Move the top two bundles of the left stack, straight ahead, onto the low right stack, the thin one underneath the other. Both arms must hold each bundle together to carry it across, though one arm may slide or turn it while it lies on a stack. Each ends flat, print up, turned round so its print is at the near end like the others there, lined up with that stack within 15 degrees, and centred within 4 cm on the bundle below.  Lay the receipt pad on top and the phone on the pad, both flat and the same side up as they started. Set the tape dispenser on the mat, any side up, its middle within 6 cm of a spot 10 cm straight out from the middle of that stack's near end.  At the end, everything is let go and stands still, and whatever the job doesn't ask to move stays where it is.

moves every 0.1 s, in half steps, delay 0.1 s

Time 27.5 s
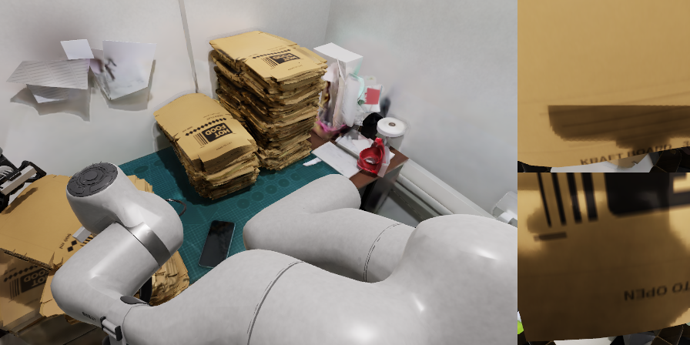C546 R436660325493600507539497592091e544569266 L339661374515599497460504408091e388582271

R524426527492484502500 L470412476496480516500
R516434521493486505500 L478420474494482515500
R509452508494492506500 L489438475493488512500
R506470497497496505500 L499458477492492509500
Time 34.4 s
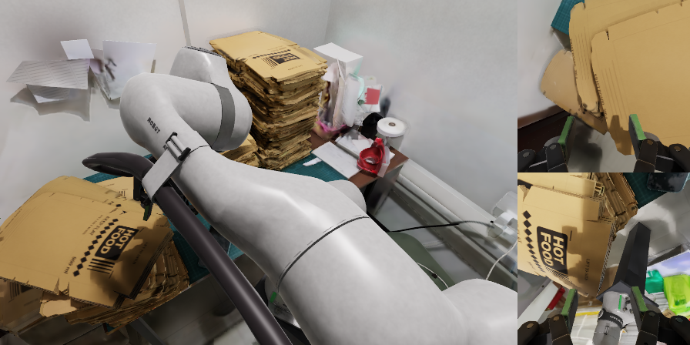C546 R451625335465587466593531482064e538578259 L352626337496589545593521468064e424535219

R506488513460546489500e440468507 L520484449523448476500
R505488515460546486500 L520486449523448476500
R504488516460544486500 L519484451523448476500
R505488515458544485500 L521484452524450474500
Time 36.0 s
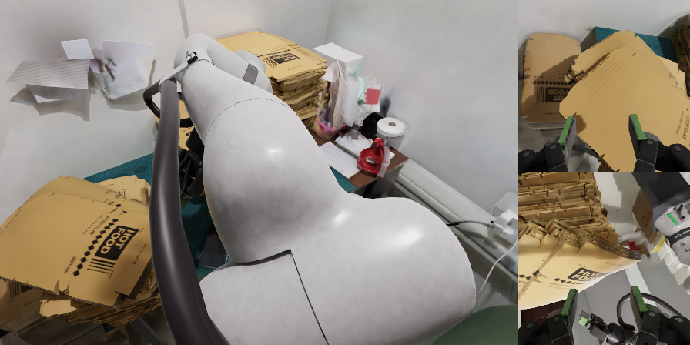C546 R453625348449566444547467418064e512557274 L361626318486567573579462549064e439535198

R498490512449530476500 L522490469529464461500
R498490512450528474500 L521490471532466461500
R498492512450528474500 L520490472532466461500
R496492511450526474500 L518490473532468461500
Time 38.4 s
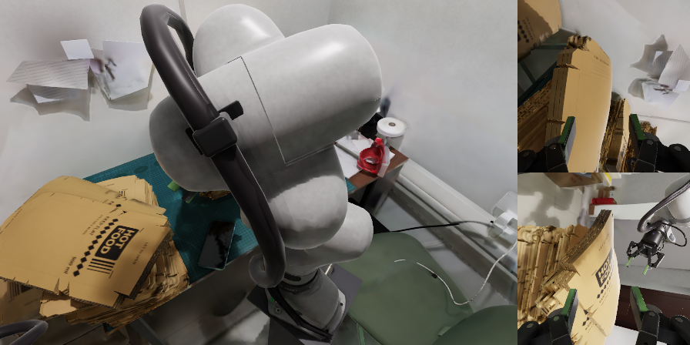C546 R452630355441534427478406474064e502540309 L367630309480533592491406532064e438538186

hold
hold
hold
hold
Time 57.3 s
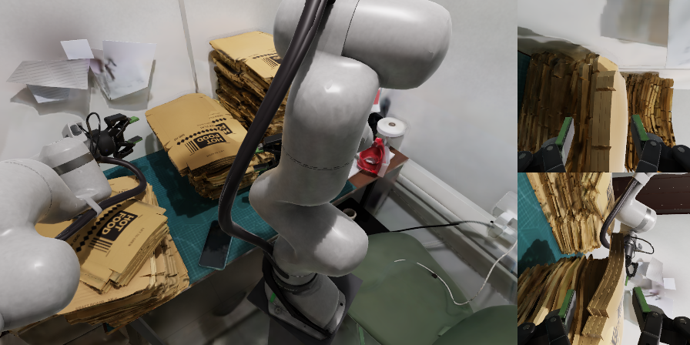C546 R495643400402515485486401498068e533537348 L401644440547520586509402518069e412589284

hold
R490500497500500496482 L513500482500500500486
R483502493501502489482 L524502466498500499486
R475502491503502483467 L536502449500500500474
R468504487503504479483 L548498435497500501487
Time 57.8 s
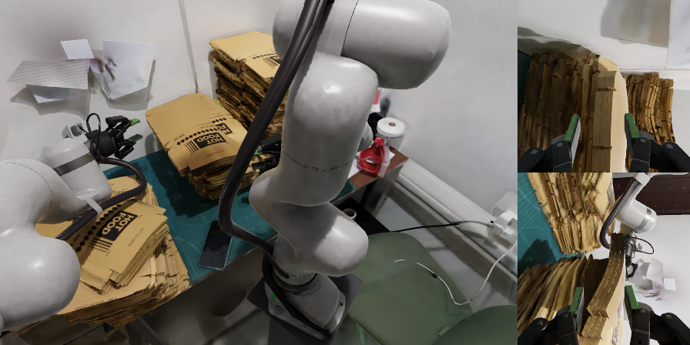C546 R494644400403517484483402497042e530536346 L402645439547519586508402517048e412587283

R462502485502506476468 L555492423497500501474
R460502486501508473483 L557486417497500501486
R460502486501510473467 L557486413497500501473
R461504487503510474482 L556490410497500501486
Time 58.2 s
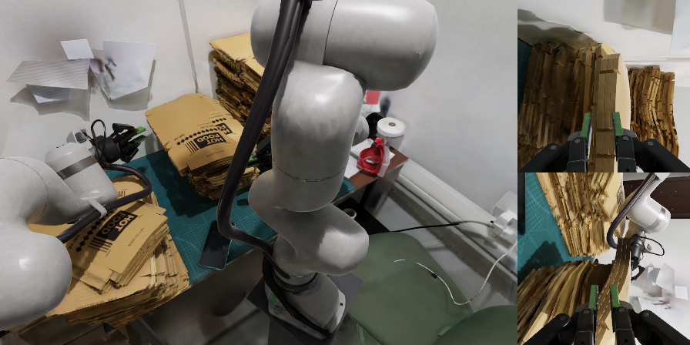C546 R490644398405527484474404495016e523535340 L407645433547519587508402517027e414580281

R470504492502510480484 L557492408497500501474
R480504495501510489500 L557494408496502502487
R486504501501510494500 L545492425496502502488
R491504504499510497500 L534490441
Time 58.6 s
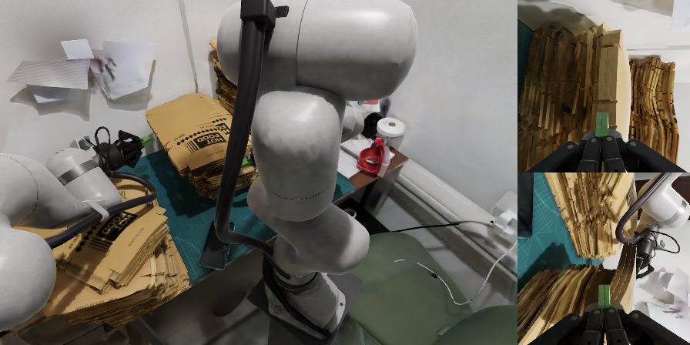C546 R488644396407535484466406494000e515534333 L413645425546520586508402518000e415572277

R484504516498510499500 L535488463
R475504527497510501500 L540490479
R470504532498506499500 L548492488
R470504533 L551492495
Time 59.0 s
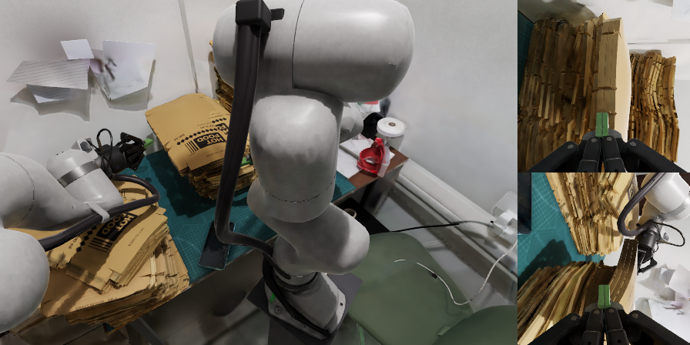C546 R486644398407535487466406495000e514534332 L416645424547520586508402518000e416570275

R485502547 L547492511
R500498557 L542490524
R504498553 L529490521
R508500555497502505500 L527494529
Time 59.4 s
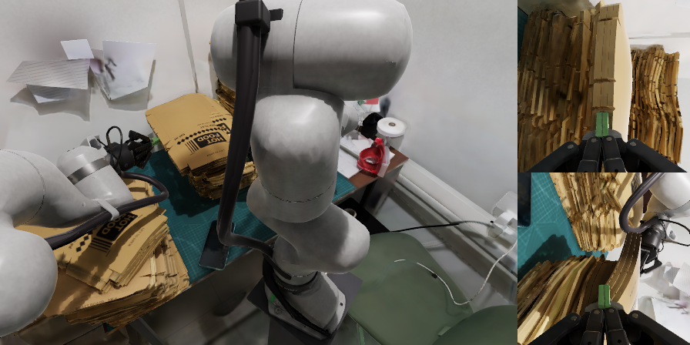C546 R485644403408538488463407494000e515534333 L420644426546521586510402519000e418571276

R509502556496502507500 L531498534
R512500555496502507500 L533498535
R510502547496502507500 L532498530
R510502543496500507500 L533498526
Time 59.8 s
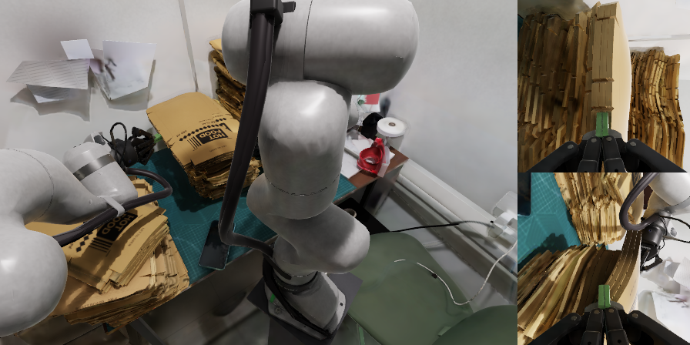C546 R486644408408537488464407494000e518534337 L421644430545521587510402518000e419573278

R510502538497500505500 L534498522
R511502536495500504500 L534498522
R514502536 L536498521
R514502536 L536500521
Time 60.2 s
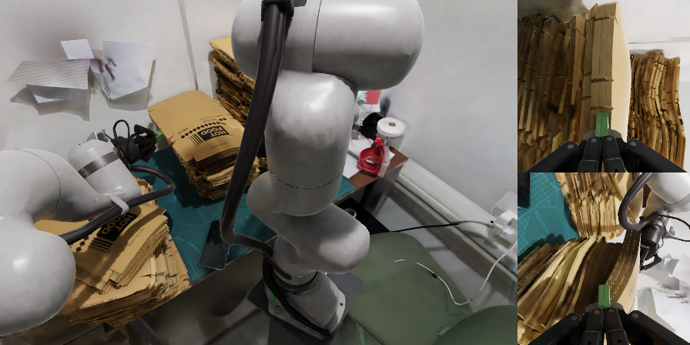C546 R487644411408536489464407494000e520535339 L422644433545520587509402518000e420576279

R515502534 L538500522
R511502529497500505500 L537500516
R510502522497500505500 L533500510
R508502518497500505500 L532500504
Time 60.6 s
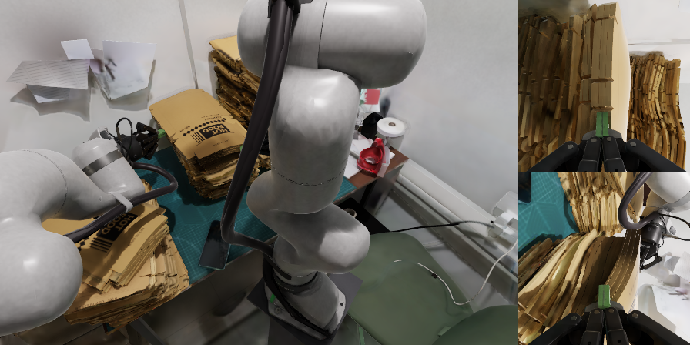C546 R488644413408537489464407494000e522535341 L423644435545520587509402518000e420577281

R507502516 L531500502
R508502514 L531498502
R508500514 L531498502
R506500513 L530498501
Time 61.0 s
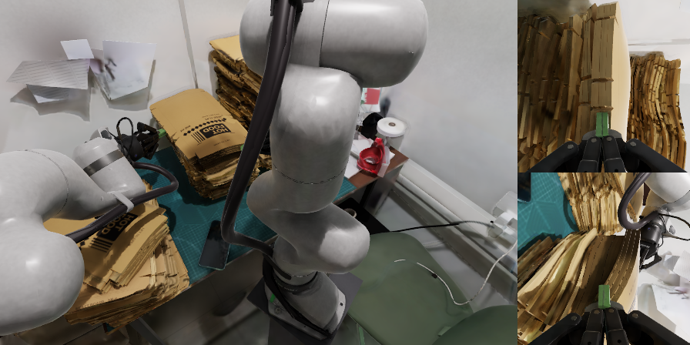C546 R488644414408536489464407494000e523535342 L423644435545520587509402518000e420578281

R504502509 L528500500
R500502504 L524500498
L522500499
L520500498
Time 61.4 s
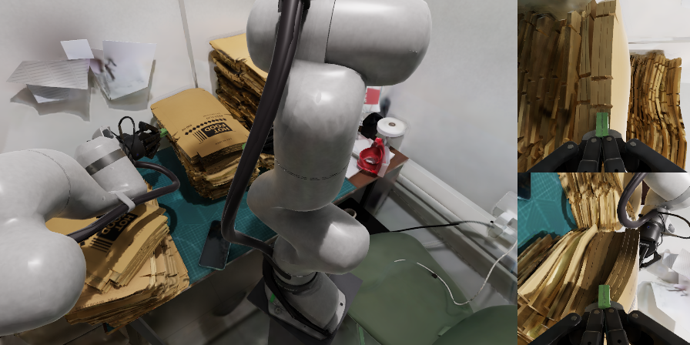C546 R489644415407535488466406495000e525535344 L424644436545520587509402518000e421578281

L517500498
L517500498
L517500498
R499496486 L499484481
R501492473500496500500 L480466466
R504488461 L463450449
R504488461 L459446447
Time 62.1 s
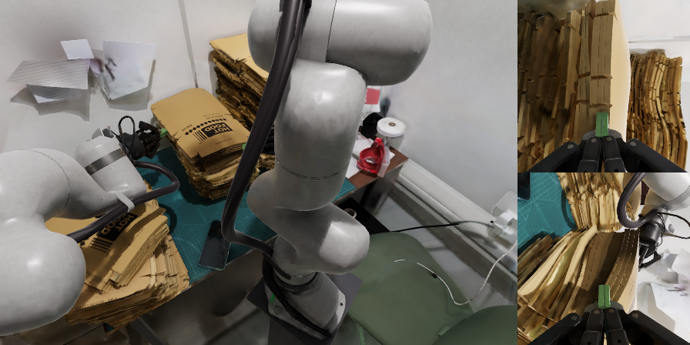C546 R489644414407534487466406495000e525535344 L424642435546521587509402518000e420577280

R508486454500496500514 L456442424
R511486444501496498505 L456446404
R512484438 L458446388
R512486442502498497492 L465456395
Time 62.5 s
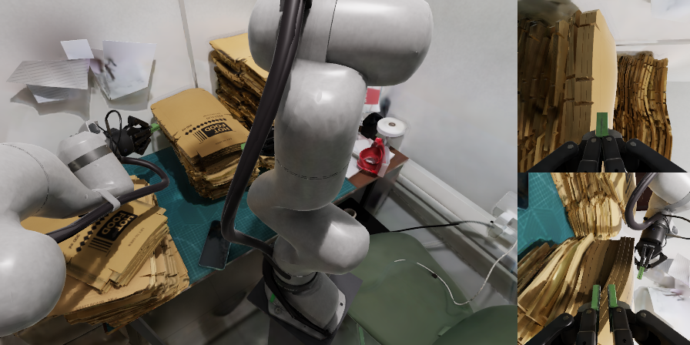C546 R489643410407532484468405497005e524535343 L418634429546520587508402518000e418569275

R498488443505496496507 L464458390
R483490442506492494507 L462462384499500502500
R472490440506490494507 L458462377499498502500
R473494446506490494500 L461468390
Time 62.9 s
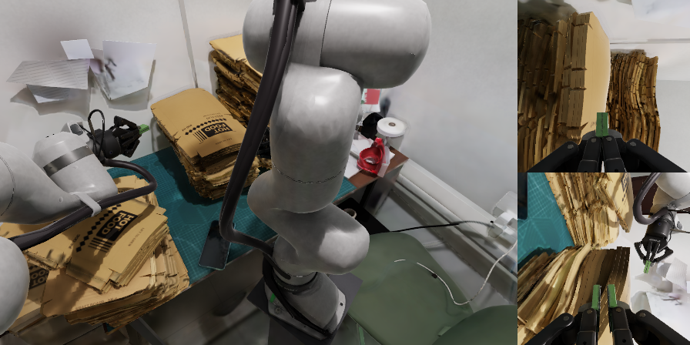C546 R488641406407532481468405497012e522535341 L413629419545521587508402519000e417560267

R470496444507488495507 L457474386499496502514
R467496444507488495507 L452480383499492502510
R464496442507488495507 L447484375499490502508
R470496448507490495500 L454484391502490501500
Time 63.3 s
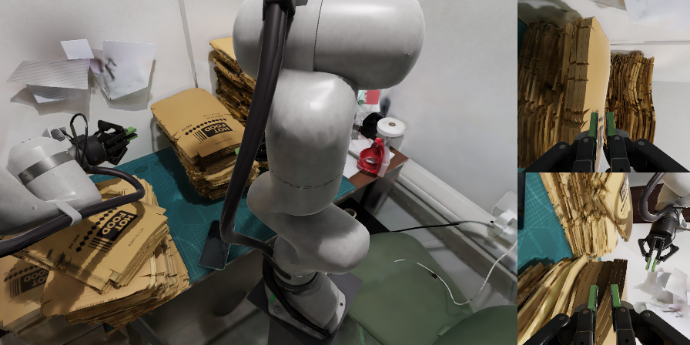C546 R484641402408532476468405495019e519534338 L408627408542523588508403522010e417553259

R468496447509490496507 L451484389502488501509
R466496446508490498507 L447486387503484499509
R463496444508490498506 L439488380503480499509
R468496452508492498500 L448488394502482501500
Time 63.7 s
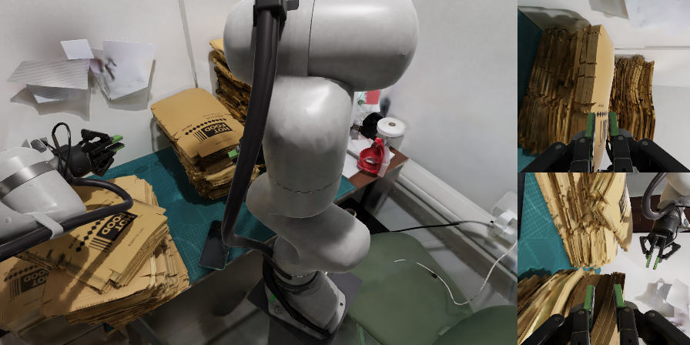C546 R480641398410532471468405494026e517534337 L402627399537524590507403523019e417548253

R467496453510492499507 L447488391502482501509
R464494454510492499507 L443488389500480500509
R459494451510492499507 L438492382499478502508
R465494457510494499500 L447492396499480502500
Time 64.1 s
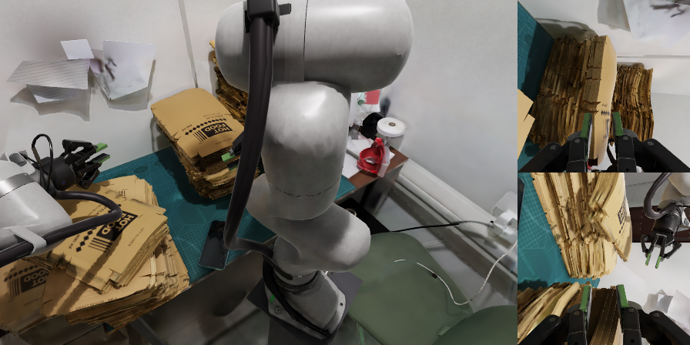C546 R476641393412533466468406493033e515534335 L395626389531526592506403525028e418544246

R466494455510494499507 L449490392501480503509
R464494454510494499507 L446490389502480501509
R461494452509492500507 L441492381502478501509
R466496458509494500500 L449492395502480501500
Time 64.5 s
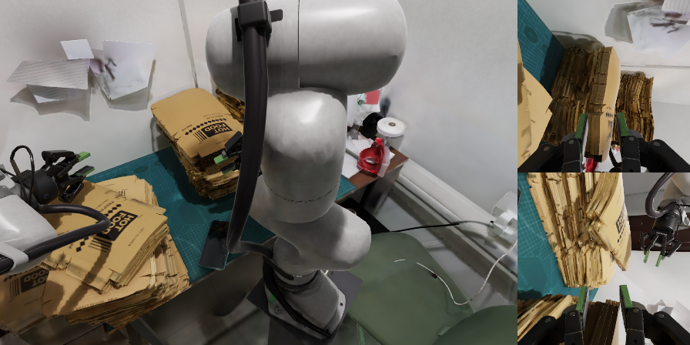C546 R471640388414533460468406490041e512535332 L387627377523527593504404527038e419540238

R465496457509494500507 L449492392501480503510
R466496455509494500507 L448492390501478503509
R462494453509494500506 L443492382501476503508
R469496457509496500500 L454492395502480501500
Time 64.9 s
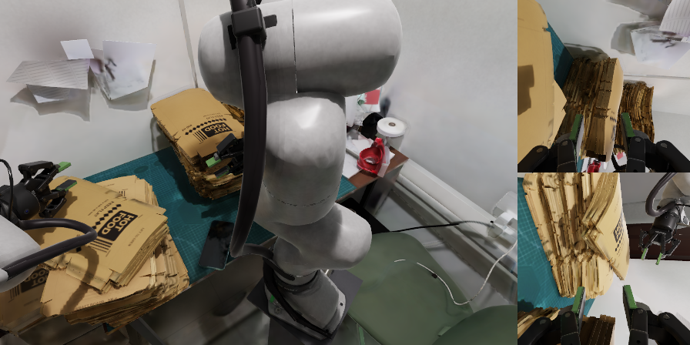C546 R467640385416532457469405489048e511535330 L381627369516529594502404529047e420538232

R467496456510494499507 L456490392502480501509
R466496455510494499507 L453490388501480503509
R463496451509494500507 L447492382501478503509
R469498457509496500500 L458492396502480501500
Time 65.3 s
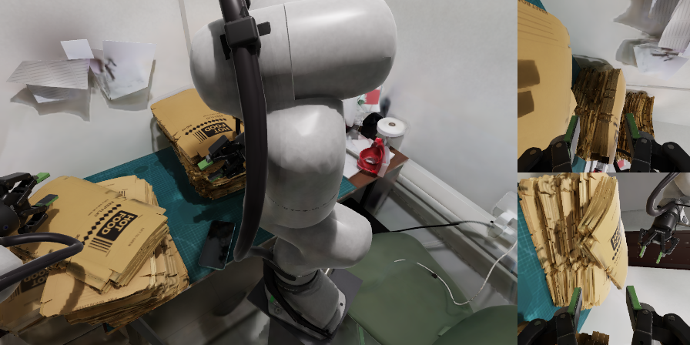C546 R462639381418532452470405487055e509535327 L374627359509531595500405531056e421536225

R472498456509496500507 L458492393502480501509
R469498457509494500507 L457494390501480503509
R467498453509494500507 L452494383501478503508
R471498458509496500500 L462494398502482501500
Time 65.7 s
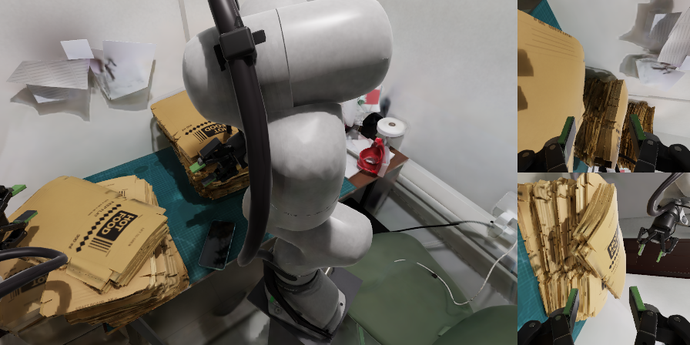C546 R457639377420532449471405485062e508536325 L366627348501533594498406533065e422535219

R471498458507494500507 L464494394502482501509
R472498456507494500507 L463498391501480503509
R469498457507494500506 L461500388501480503508
R473498462507496500500 L469498397501484503500
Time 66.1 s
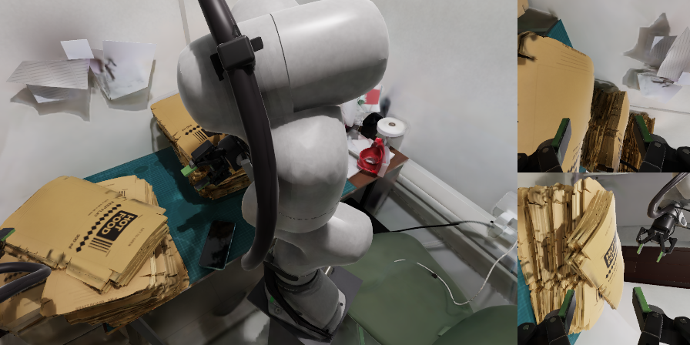C546 R453638373423532444473405483069e507536323 L359627338493535594495406534074e424534213

R475498463508498498507 L483514417502488504500
R480498466508498498507 L495528433502492504500
R484500468505500499507 L501538445503494502500
R485500470505500499500 L502536455504494500500
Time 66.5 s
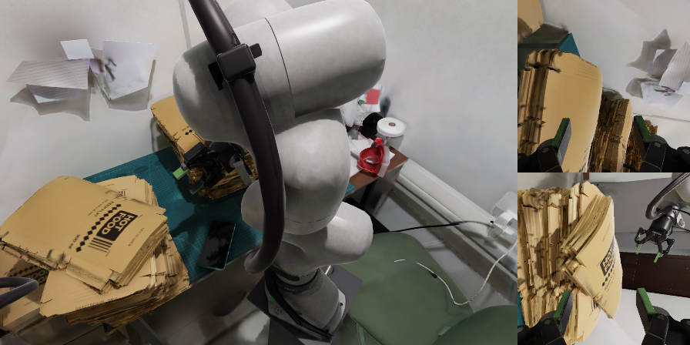C546 R449638369426532441474405481076e506536321 L356631331489536593495407536074e424534210

R487500474 L501532462506494501500
R491500476 L497528466506494501500
R492500477505502499500 L495528469506494501500
R494500478504502498500 L494530471504494500500
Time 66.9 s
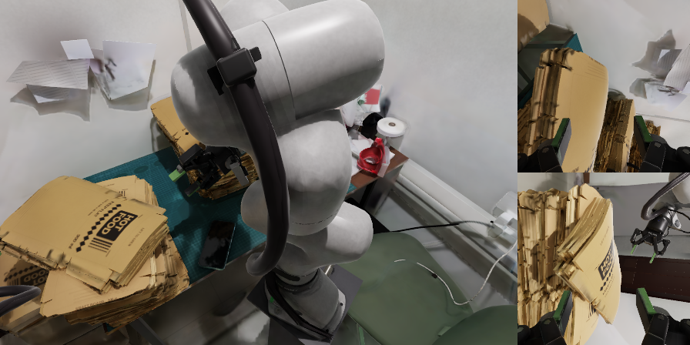C546 R448638368427532440474405481076e506536321 L357633329489536593495407535074e424534210

R492500477504502498500 L493532473504494500500
R491498479505504499500e478514446 L493532473504494500500
R494498483505504499500 L493526473506496501500
R497500485506504497500 L493518473506496501500
